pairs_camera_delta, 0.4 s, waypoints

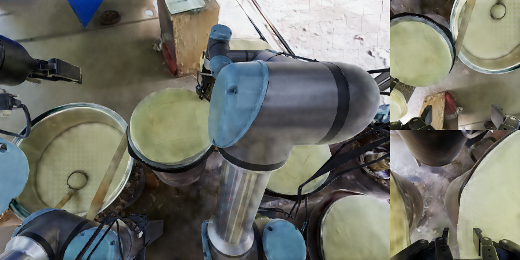R 45 -169 877, -15 53 84, -68 56 -47, 40. L -309 -116 413, -3 -6 100, -100 0 -3, 88. Camera 750, 3 -42 -91

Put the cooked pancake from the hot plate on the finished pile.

R: position x=-3 y=+8 z=+12 rotation rx=-0.1 ry=-0.1 rz=+0.1 grip=+1
